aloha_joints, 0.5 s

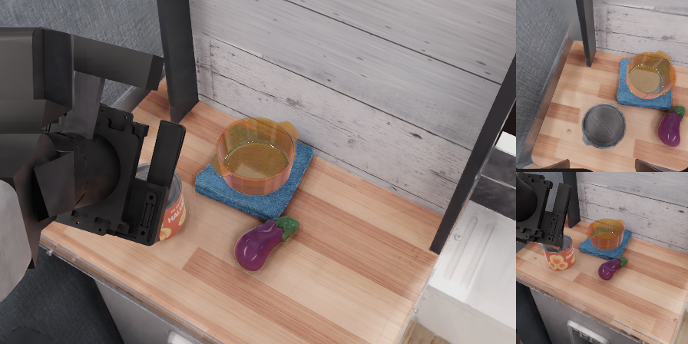R joints 32 55 33 -28 11 14, 215 107 95, 63 16 -76, 23 -97 -2, 74. Camera 10 -169 600, 49 30 -81, 52 -85 0
[0.551, 0.956, 0.570, -0.494, 0.193, 0.252, 1.00]

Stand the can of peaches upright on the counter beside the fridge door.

[0.552, 0.943, 0.550, -0.492, 0.202, 0.236, 1.00]
